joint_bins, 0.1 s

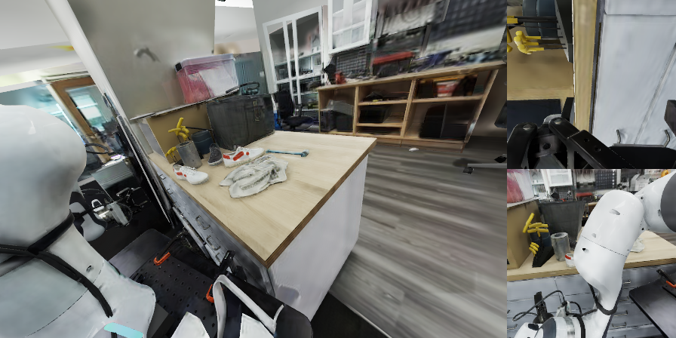R joints 71 80 14 -70 -109 93 57, 640 -349 -41, 2 -99 -10, 2 11 -99, 87. Camera -361 -53 379, 52 -72 -47, -85 -47 -22

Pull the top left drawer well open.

126 130 125 129 125 131 129 254
